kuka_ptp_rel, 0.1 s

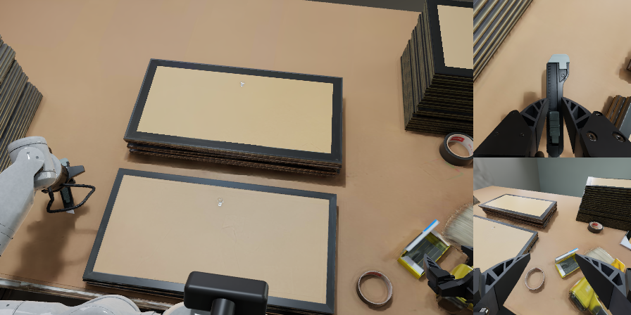R joints 7 50 22 -125 68 50 56, 252 -411 259, 76 31 -58, 37 -93 0, 80. L joints -25 6 21 -105 -153 47 73, 378 507 72, 31 18 -93, 53 -85 1, 27. Camera -113 -44 1098, 53 9 -84, 16 -99 0

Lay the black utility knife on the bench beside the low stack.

L: PTP_REL {A1 1.14, A2 -0.37, A3 1.74, A4 0.53, A5 2.56, A6 -1.64, A7 -3.36}
L: GRIP(0.0)
